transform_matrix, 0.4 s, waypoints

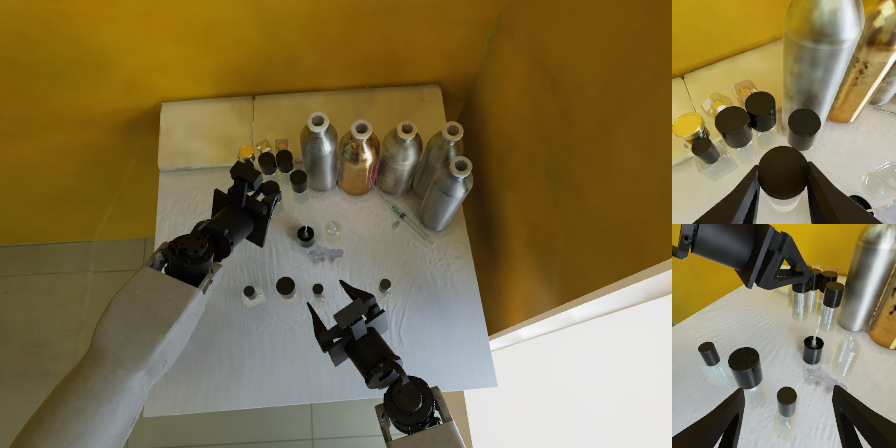R 495 -52 123, 74 59 -31, 62 -78 -1, 61. L 672 66 122, 77 -38 -50, -44 -90 1, 31. Base. Camera 338 -73 889, 35 2 -94, 7 -100 0
right matrix: 0.253 0.623 0.740 0.495 0.186 -0.782 0.595 -0.052 0.949 -0.013 -0.314 0.123; gripper: 0.061
left matrix: 0.457 -0.438 0.775 0.672 -0.211 -0.899 -0.383 0.066 0.864 0.011 -0.503 0.122; gripper: 0.031
base: 0.000 0.000 0.000

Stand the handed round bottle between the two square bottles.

right matrix: 0.200 0.800 0.566 0.518 0.240 -0.600 0.763 -0.046 0.950 -0.016 -0.312 0.149; gripper: 0.062
left matrix: 0.380 -0.678 0.630 0.610 -0.339 -0.735 -0.587 0.059 0.861 0.010 -0.509 0.152; gripper: 0.024
